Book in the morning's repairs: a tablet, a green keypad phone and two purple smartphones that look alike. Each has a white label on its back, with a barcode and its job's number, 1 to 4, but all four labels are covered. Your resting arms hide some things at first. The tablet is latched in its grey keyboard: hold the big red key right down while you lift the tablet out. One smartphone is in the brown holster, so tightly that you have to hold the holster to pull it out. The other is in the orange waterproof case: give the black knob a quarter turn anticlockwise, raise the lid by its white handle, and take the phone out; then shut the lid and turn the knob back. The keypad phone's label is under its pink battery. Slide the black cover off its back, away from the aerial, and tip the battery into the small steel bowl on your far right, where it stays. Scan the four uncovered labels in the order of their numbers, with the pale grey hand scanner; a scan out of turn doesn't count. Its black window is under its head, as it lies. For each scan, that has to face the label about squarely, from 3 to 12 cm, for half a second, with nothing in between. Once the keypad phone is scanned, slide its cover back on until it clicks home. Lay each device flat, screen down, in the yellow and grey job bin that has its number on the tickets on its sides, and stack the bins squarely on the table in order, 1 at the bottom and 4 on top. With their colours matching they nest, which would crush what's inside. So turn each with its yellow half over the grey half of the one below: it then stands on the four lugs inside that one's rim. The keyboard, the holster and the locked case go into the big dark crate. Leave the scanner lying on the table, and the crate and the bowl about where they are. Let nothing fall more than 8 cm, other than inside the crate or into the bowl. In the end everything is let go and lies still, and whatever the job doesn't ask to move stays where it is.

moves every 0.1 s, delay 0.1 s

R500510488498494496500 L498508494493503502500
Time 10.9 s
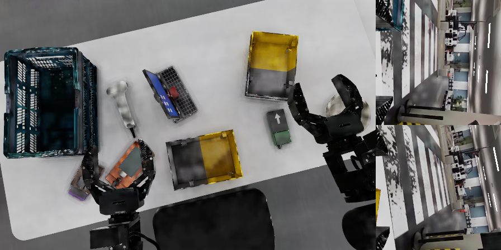C583 R570650300476517595597514522097e602629154 L459646264486506599599498514097e468628115

R501519477496489491500 L496516489486506504500
R505525472494487488500e548481493 L493515486484508506500e462488490
R504523472494487489500e549478496 L493514486484508506500e461489495
R502524471495486489500 L493514487484508506500
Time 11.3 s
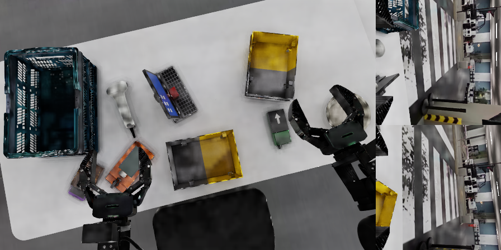C583 R570657292464526590593504536097e613625152 L458653260494525597600505505097e459625112

R500525469495486489500 L495514488484508505500
R502517481497492493500 L496505494491504503500
R502516482496492493500 L496504494492504503500
R502520476495489491500 L496514489486507504500
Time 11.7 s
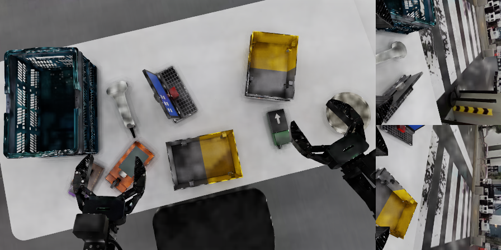C583 R570665282454536581586496550097e624618151 L456659255500544590599510495097e449622113

R503524471495487489500 L492515488484508506500
R503524470495487489500 L491513489485508506500
R503525470495487489500 L493514489485508506500
R502526469494486489500 L492514489485508506500
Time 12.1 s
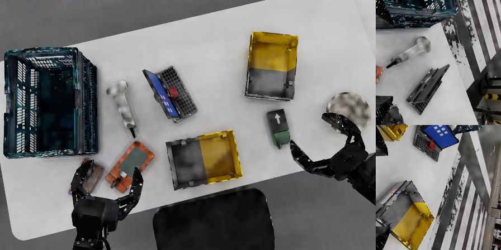C583 R571674272447548570575487565097e632612151 L454667249506564577597514481097e440621119

R501517480496492493500 L497506495491505503500
R502516482496492493500 L496507495491505503469
R501520476495488491500 L497515489486507504469
R502523472495486490500 L493517488484507506460
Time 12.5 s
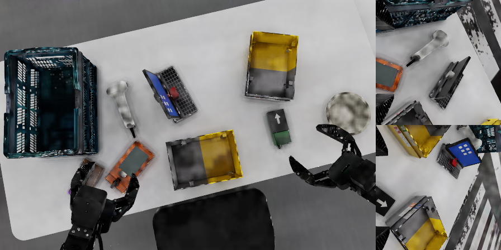C583 R571681263444559558562483577097e638607153 L452672244508577563594515470085e433619127

R503525469495487489500 L494517488484508505460
R502516481496492493500 L494516488484508505460
R499506492498497498500 L492516488483508506470
R499500500 L494516489483508505483
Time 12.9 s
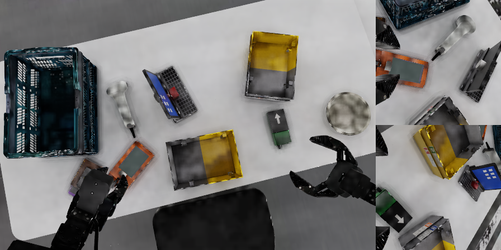C583 R573689254444568547548482586097e643603157 L449680238508590542589512457035e424615141

L493516489484508506493
L493515489485508505500
L489511493488506506500
L492509495490505505500
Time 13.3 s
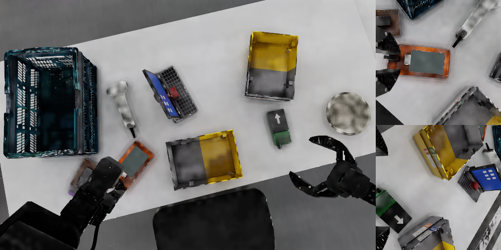C583 R572689254443568546548482586097e643603157 L448686232506598520583506445023e417608156

L494505498494503503500
L495504497495502502500
L496506495495502502500
L495506495495502502500
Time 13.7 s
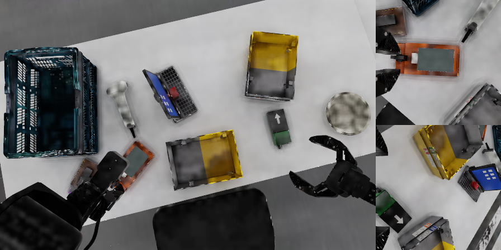C583 R572689254443568546548482586097e643603157 L446689231503599510580504441023e415602164

L497505495494503502500
L498505496494503502500e499489517
L498505497495503502500
L497503499497501502500
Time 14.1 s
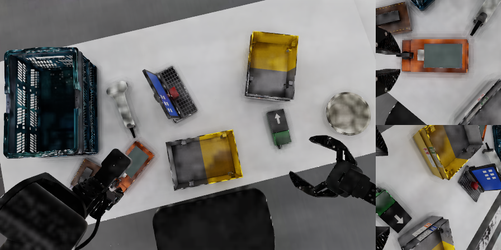C583 R572689254443568546548482586097e643603157 L445692228501600502578501438023e415599169

hold
Le498495503
Le497495502
L496500502
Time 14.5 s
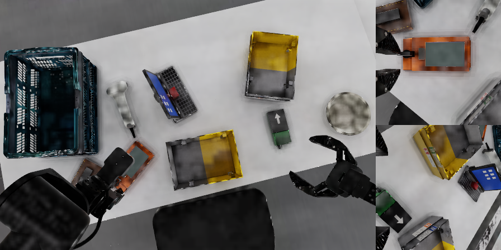C583 R572689254443568546548482586097e643603157 L445692228500600500578500437023e415598171

L500500499
hold
hold
hold
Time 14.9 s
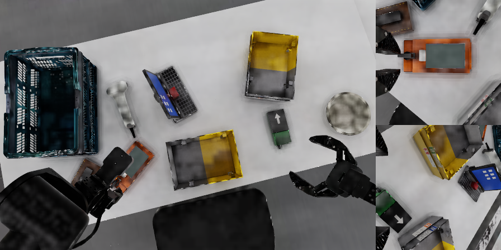C583 R572689254443568546548482586097e643603157 L445692228500600500578500437023e415598172

hold
hold
R501498514499497496500 L494512503
R502497529498493492500 L489524505
